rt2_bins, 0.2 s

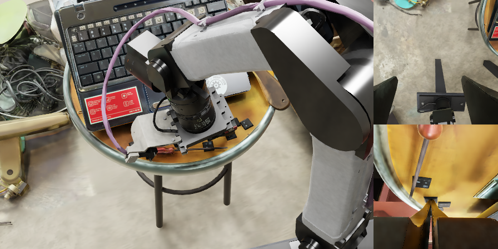R 240 -152 13, 1 -21 -98, 99 12 -1, 0. L 277 280 317, 47 2 -88, 3 -100 0, 87. Camera -120 4 713, 48 -12 -87, -23 -97 0

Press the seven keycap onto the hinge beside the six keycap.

0 130 127 134 129 122 128 255 128 128 128 128 128 128 0
